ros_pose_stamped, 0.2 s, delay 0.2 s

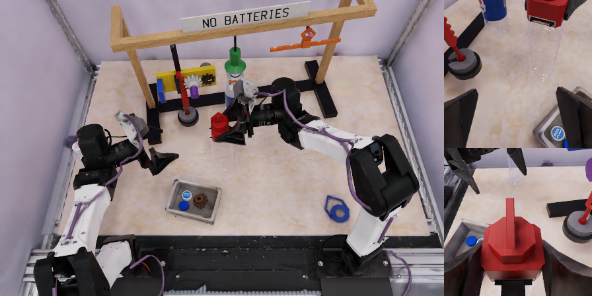R 317 54 219, -7 99 -8, 100 6 -6, 56. L 281 198 208, 52 -84 -16, -85 -53 -1, 87. Camera -157 16 960, 49 4 -87, 1 -100 -4
right_pose: {position: {x: 0.3171, y: 0.0538, z: 0.2193}, orientation: {x: -0.517, y: -0.523, z: -0.448, w: 0.509}}
right_gripper: {position: 0.0560}
left_pose: {position: {x: 0.2812, y: 0.1978, z: 0.2081}, orientation: {x: 0.664, y: -0.373, z: 0.569, w: 0.310}}
left_gripper: {position: 0.0872}

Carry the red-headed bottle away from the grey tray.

right_pose: {position: {x: 0.3248, y: -0.0099, z: 0.2413}, orientation: {x: -0.546, y: -0.476, z: -0.519, w: 0.454}}
right_gripper: {position: 0.0145}
left_pose: {position: {x: 0.2802, y: 0.2283, z: 0.2011}, orientation: {x: 0.710, y: -0.274, z: 0.609, w: 0.223}}
left_gripper: {position: 0.0876}
